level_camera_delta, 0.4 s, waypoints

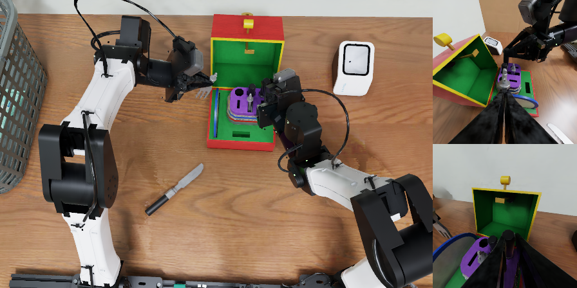R 111 735 418, -29 23 93, 95 1 30, 16. L -27 718 418, 91 42 7, 7 1 -100, 5. Camera 893, -1 94 35, 100 1 0

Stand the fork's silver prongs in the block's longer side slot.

R497532499495499496484 L500500500500500500495
